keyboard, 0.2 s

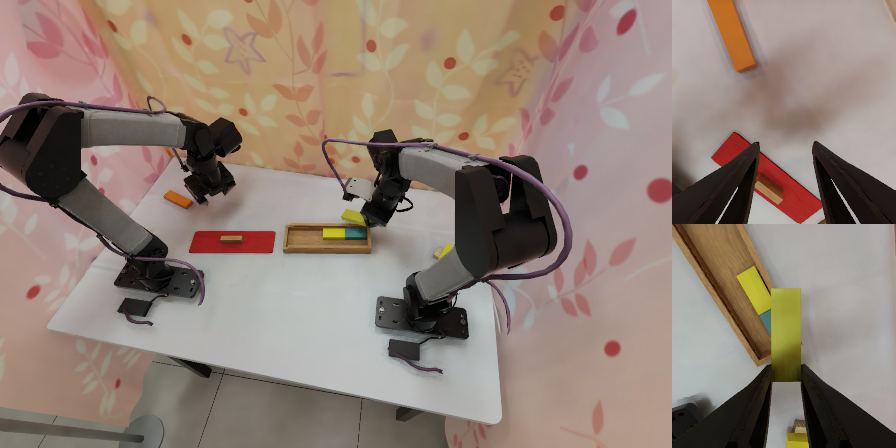R 91 616 481, -18 97 15, 46 -5 89, 27. L -331 632 570, -19 97 18, 73 1 69, 52. Camera 707, 0 80 60, 100 0 0

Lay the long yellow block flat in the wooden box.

R> a15 f1 s5 q6 l1 x11 L> a26 r1 w7 i1 q3 j1 x1
